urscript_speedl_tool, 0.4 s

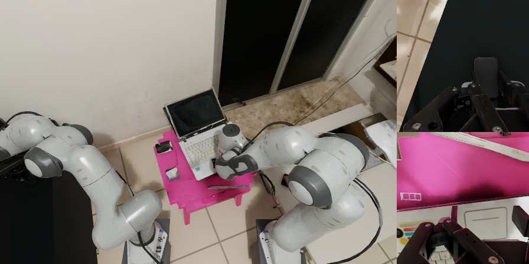R 111 1140 508, 0 100 0, -96 0 -29, 72. L -843 1111 438, 22 94 -26, -77 0 -64, 29. Camera 1388, -2 85 53, 100 2 0

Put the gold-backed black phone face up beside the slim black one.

speedl(in_tool([0.037, -0.135, 0.002, 0.00, 0.00, 0.00]), a=5) # right
rq_move(45) # right
speedl(in_tool([0.037, -0.001, -0.104, 0.00, 0.00, 0.00]), a=5) # left
rq_move(255) # left
